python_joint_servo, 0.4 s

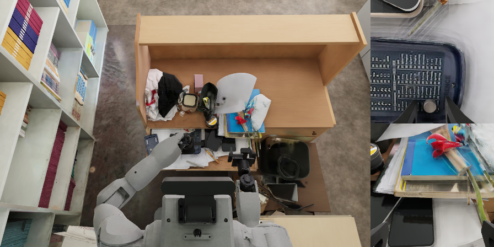R joints 32 -3 -3 126 -4 -27 -1, 436 -253 116, 92 -2 -40, -2 -100 0, 90. L joints 21 26 -50 -99 -44 47 78, 470 6 18, 6 -21 -98, -100 0 -7, 26. Camera 57 27 1351, 39 1 -92, 0 -100 -1
right.servo_j([0.558, -0.055, -0.057, 2.193, -0.076, -0.477, -0.010])
right.gripper.move(0.090)
left.servo_j([0.374, 0.456, -0.865, -1.731, -0.764, 0.818, 1.365])
left.gripper.move(0.026)

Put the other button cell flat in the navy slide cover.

right.gripper.move(0.089)
left.servo_j([0.372, 0.456, -0.820, -1.775, -0.824, 0.820, 1.459])
left.gripper.move(0.027)
